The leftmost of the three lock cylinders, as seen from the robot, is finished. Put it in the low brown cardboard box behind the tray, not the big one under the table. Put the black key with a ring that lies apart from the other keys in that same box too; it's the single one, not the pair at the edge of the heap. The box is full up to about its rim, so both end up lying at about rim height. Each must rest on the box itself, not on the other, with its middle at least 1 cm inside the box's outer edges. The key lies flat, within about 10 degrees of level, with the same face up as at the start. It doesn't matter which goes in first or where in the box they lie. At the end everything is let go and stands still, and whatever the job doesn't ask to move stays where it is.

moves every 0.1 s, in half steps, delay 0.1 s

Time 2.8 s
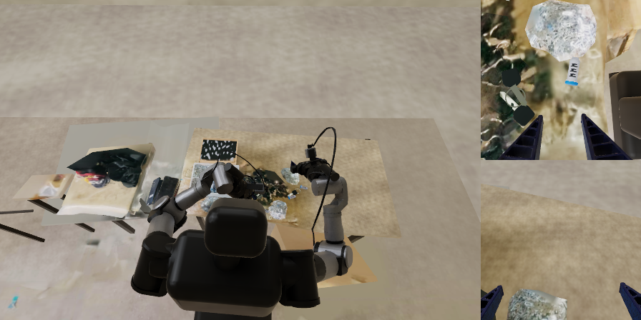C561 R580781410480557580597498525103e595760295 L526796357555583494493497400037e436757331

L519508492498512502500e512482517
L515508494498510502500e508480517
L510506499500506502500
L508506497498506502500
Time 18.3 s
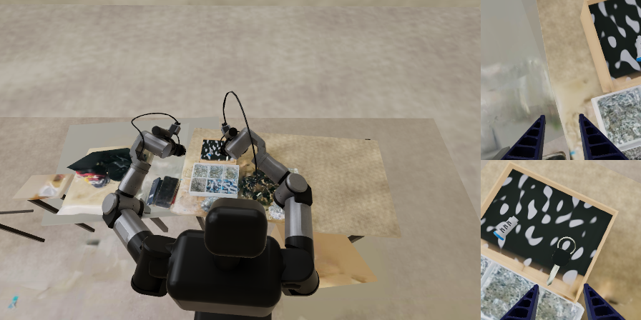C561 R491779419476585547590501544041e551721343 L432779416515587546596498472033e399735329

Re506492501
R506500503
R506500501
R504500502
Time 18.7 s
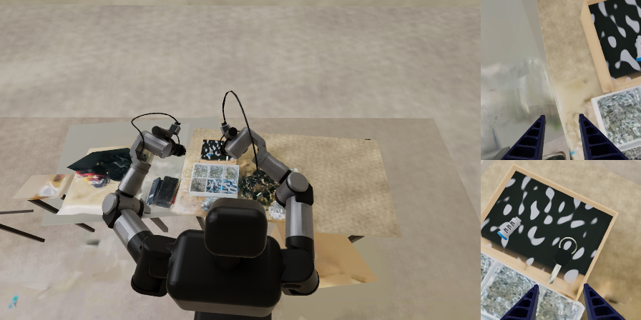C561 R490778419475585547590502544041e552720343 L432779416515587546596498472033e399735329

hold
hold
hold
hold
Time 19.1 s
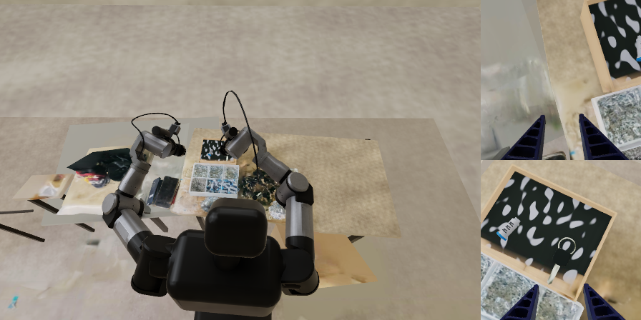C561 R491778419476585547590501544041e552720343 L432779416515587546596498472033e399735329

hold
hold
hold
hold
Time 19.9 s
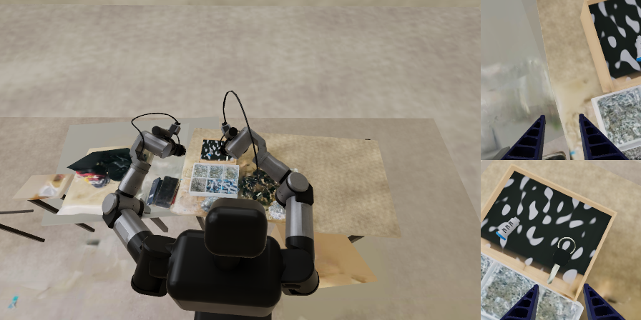C561 R491778419476585547590501544041e552720343 L432779416515587546596498472033e399735329

done
